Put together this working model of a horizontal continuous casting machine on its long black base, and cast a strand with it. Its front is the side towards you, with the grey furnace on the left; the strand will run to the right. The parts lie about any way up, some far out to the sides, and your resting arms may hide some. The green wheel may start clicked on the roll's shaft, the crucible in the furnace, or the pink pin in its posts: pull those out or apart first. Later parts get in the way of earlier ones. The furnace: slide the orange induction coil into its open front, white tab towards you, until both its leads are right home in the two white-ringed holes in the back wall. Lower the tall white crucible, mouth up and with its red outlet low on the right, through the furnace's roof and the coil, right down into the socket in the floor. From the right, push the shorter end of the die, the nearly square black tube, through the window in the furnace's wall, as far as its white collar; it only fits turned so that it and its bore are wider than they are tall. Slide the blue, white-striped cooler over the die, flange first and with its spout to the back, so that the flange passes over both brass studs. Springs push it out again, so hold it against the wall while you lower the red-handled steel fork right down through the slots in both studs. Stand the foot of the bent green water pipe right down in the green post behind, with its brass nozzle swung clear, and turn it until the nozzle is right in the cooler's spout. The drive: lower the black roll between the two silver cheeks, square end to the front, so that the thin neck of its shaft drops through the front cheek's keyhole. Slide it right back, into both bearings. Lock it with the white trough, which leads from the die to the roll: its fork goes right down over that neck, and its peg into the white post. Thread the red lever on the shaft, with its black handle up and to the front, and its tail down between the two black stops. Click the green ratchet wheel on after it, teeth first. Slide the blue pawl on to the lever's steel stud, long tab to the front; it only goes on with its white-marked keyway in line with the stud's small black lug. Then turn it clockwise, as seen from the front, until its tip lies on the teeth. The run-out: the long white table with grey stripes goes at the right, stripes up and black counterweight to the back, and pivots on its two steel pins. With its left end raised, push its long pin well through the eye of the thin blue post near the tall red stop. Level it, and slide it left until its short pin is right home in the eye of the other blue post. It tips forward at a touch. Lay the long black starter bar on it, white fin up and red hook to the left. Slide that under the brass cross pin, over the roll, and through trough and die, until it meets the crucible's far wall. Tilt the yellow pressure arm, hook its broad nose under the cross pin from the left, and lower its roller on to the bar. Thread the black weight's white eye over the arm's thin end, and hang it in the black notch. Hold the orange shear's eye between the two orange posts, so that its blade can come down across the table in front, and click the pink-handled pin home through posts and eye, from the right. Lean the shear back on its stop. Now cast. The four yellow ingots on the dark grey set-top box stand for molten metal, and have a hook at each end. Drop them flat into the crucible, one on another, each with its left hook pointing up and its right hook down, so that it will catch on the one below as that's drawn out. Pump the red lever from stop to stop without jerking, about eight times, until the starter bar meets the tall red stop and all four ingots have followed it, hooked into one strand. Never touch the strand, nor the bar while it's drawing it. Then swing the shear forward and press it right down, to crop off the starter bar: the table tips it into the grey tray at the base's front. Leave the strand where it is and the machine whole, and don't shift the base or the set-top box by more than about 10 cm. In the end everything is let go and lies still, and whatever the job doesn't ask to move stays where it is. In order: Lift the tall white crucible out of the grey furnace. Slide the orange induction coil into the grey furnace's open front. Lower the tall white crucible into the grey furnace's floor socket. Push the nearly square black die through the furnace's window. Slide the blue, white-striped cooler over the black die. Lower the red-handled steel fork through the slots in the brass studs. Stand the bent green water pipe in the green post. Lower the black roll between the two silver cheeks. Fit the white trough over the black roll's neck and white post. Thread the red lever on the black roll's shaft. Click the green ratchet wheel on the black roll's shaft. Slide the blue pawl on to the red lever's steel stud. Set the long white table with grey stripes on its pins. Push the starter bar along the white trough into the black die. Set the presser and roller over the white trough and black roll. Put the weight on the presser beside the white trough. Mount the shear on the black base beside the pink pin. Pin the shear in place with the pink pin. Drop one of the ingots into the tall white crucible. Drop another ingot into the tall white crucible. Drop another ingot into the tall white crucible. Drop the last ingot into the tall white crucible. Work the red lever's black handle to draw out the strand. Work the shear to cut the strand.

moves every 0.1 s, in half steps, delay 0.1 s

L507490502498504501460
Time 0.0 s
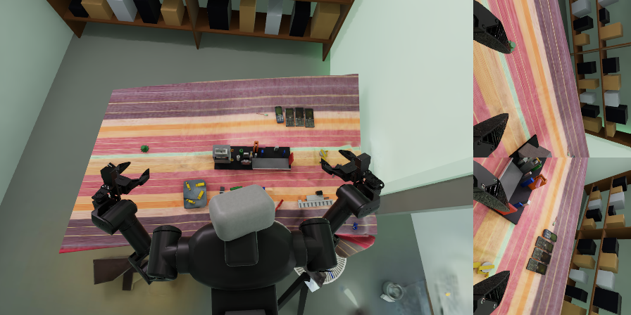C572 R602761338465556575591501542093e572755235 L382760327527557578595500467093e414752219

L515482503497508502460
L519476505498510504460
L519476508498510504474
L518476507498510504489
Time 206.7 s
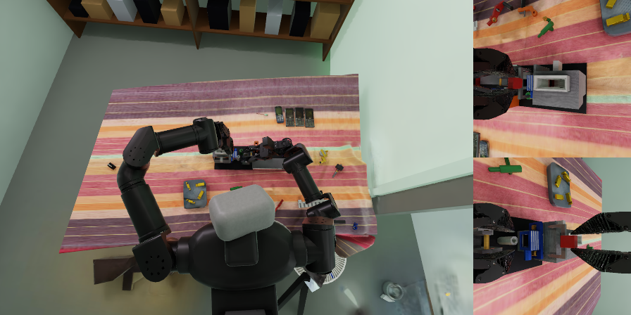C572 R500799348415553502502500600029e581747266 L490776348527596499502501600020e416674304

L497514500
L498514497
L499512498498502501490
L499512498
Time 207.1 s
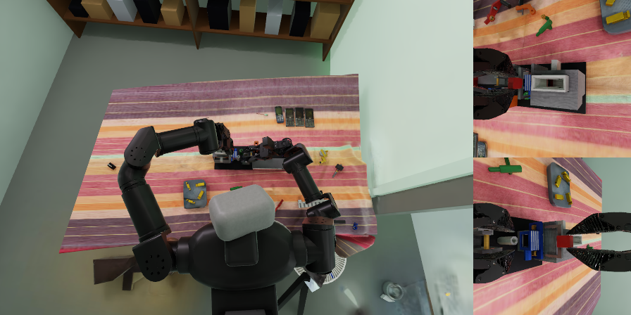C572 R500799348415553502502500600029e581747266 L490778348527596499503500600020e417674304

L497510500
L497506500
L497504500
L499504498
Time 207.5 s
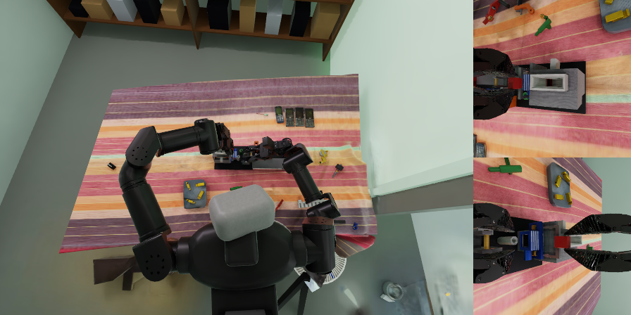C572 R500799348415553502502500600029e581747266 L490779348526596499503501600020e417675304

L499504498
L499504498
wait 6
R493500500
R487500500
R483500501
R484498502
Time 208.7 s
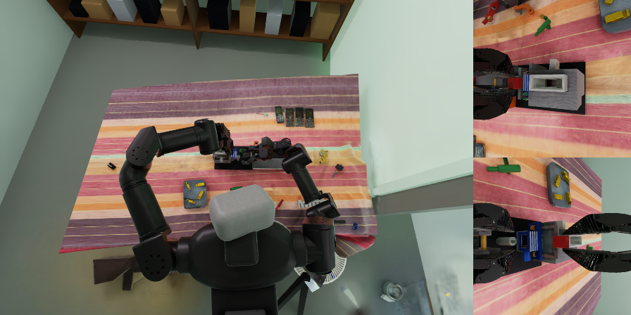C572 R498799347415553501502501600029e580747266 L489779348526596498503501600020e417675304

R485496504
R487496502
R487496502
R490498503
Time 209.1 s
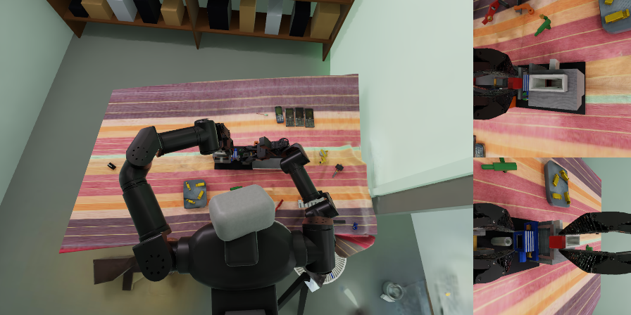C572 R496799347415553501502501600029e579748267 L489779348526596498503501600020e417675304

R490498503
R490498503
R488498501
R490498503
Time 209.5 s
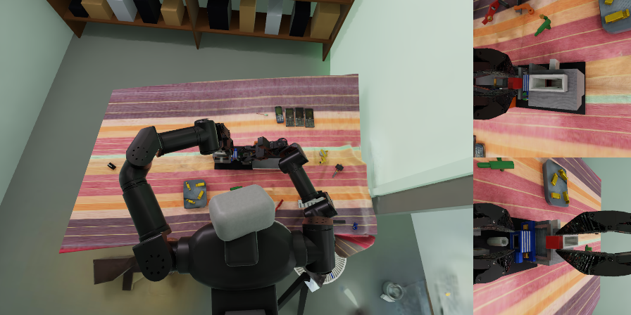C572 R494799348415553501502501600029e578748267 L489779348526596498503501600020e417675304

R490498503
R490498503
R487498502
R486498501
